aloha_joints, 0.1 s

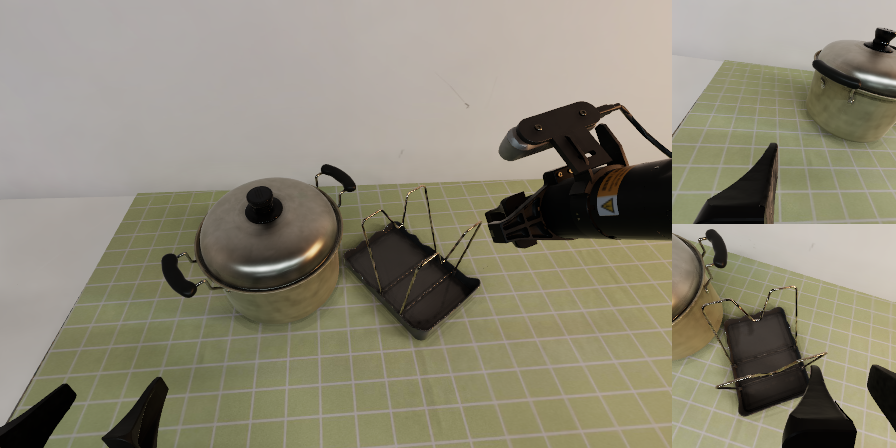R joints 27 78 -56 -18 32 18, 351 -163 204, 64 14 -76, 31 -95 9, 40. L joints -3 -1 1 0 22 -9, 175 288 144, 94 -5 -35, 0 -99 13, 100. Camera 93 41 489, 66 2 -75, -1 -100 -4
[-0.060, -0.013, 0.026, -0.006, 0.391, -0.152, 1.00, 0.470, 1.367, -0.979, -0.307, 0.561, 0.309, 0.40]

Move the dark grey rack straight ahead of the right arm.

[-0.060, -0.013, 0.026, -0.006, 0.391, -0.152, 1.00, 0.516, 1.550, -1.167, -0.352, 0.638, 0.358, 0.40]
